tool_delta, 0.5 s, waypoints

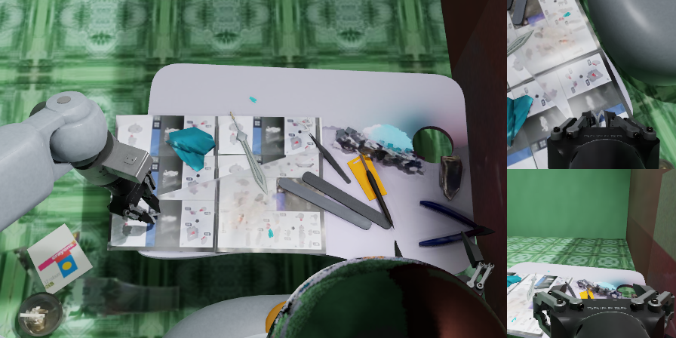R 265 996 316, -16 28 95, 99 2 16, 102. L -176 1140 400, 26 96 -10, -40 1 -92, 21. Camera 1170, 0 92 39, 100 0 0

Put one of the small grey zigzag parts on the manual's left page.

L493509514499499501517
